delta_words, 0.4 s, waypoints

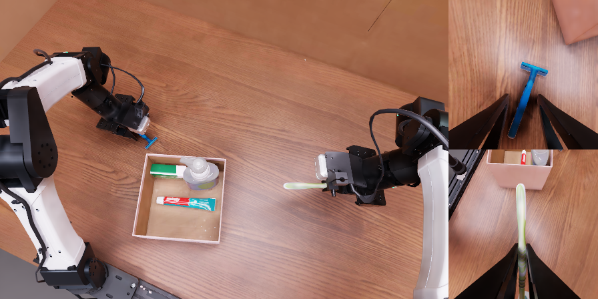R 206 582 131, -49 87 -1, -2 0 100, 12. L -235 743 317, 39 90 -17, -38 -1 -92, 44. Camera 760, 0 94 33, 100 0 0

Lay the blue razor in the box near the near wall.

R right 0 tipaway 0 close 12 L left 1 near 2 tipaway 0 close 2
